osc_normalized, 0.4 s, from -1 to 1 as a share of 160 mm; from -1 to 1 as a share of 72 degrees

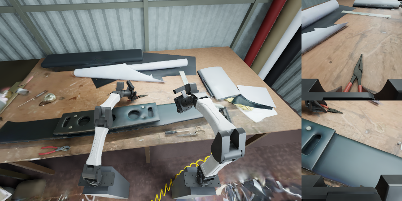R 380 -212 169, 48 28 -83, 50 -87 0, 38. L 643 126 12, 47 -76 -46, -86 -50 -5, 43. Camera -110 -13 872, 63 1 -77, 0 -100 0

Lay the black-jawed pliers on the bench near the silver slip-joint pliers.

[0.000, 0.000, 0.000, 0.000, 0.000, 0.000, -0.09, -0.044, 0.021, 0.165, 0.009, -0.012, 0.012, 1.00]
